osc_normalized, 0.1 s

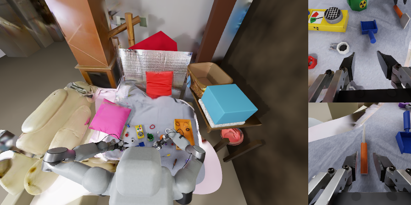R 355 -23 41, -41 71 -57, 85 52 3, 30. L 375 223 88, 32 -60 -73, -88 -48 0, 39. Camera -60 -49 1330, 65 2 -76, 5 -100 2

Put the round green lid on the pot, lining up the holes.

[0.000, 0.000, 0.000, 0.000, 0.000, 0.000, 0.37, -0.007, 0.129, 0.020, 0.078, 0.035, -0.017, 0.16]
